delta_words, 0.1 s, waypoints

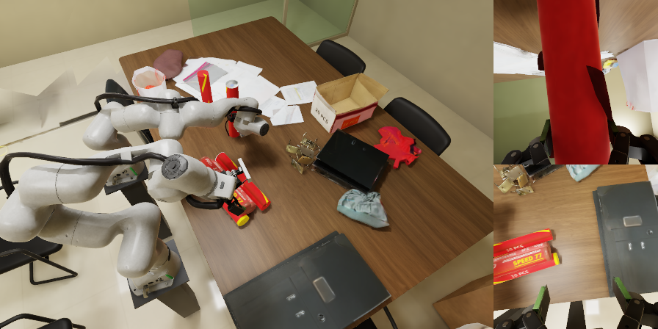R -34 857 467, 43 88 21, 47 -2 -88, 88. L -84 1168 1245, -51 35 79, -84 -1 -54, 71. Camera 1363, 0 81 59, 100 0 0

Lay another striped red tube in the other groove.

R right 0 tipaway 0 L right 30 up 33 near 62 tipnear 14 ccw 1 tipright 6 close 40
